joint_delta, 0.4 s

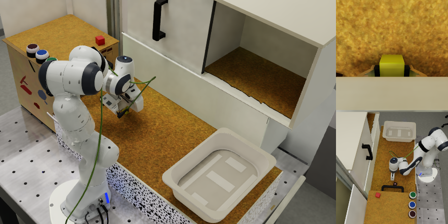R joints 6 -19 21 -157 12 141 66, 167 -350 29, 1 -2 -100, -100 1 -1, 36. Camera -886 638 1258, 47 -59 -65, -74 -67 6

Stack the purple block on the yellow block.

R500497497510497476495544
